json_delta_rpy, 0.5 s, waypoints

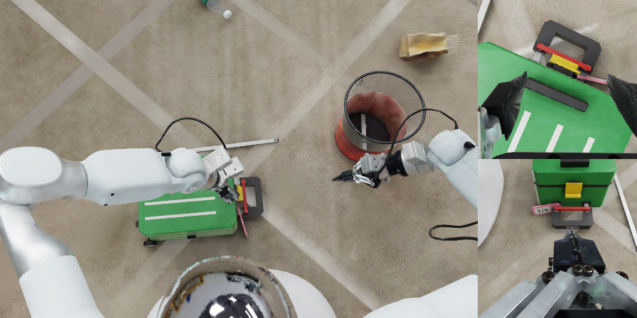R 374 -298 293, 1 80 -59, 100 -1 0, 0. L 414 -24 198, 9 -36 -93, -93 -37 5, 71. Camera 99 -10 1425, 30 -3 -95, -10 -99 0

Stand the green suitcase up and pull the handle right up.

{"right": {"position": {"x": 1.5, "y": -0.1, "z": 0.9}, "rotation": {"roll": 0.1, "pitch": -0.2, "yaw": -0.1}}, "left": {"position": {"x": -3.0, "y": -34.1, "z": -11.2}, "rotation": {"roll": 0.7, "pitch": 3.8, "yaw": 28.2}, "grip": 0.45}}
